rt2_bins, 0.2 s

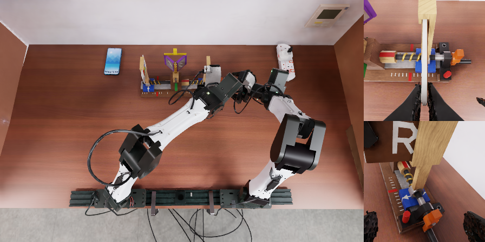R 458 -199 140, 49 81 -33, 87 -42 25, 79. L 428 -100 173, 71 0 -70, 2 -100 1, 4. Camera 38 5 903, 31 0 -95, 0 -100 0

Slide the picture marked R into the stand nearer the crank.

0 128 128 128 128 128 128 30 133 128 128 128 128 128 252
